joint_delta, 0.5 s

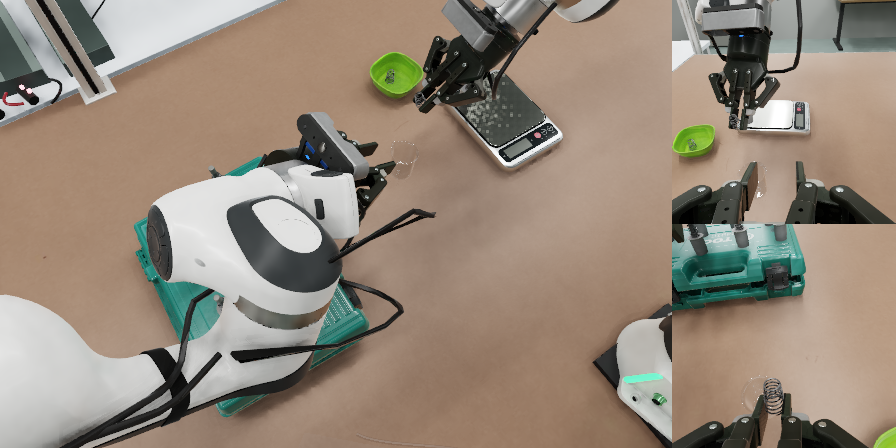R joints -9 12 4 -129 52 127 -123, 530 -407 145, 9 67 -74, 99 -14 0, 18. L joints -25 55 -55 -87 -54 184 105, 440 -244 224, 4 -88 -47, -100 -5 0, 36. Camera 152 15 810, 36 -24 -90, -53 -85 1

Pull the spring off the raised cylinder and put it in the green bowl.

R556566466589333589706483 L702539312323490594611499
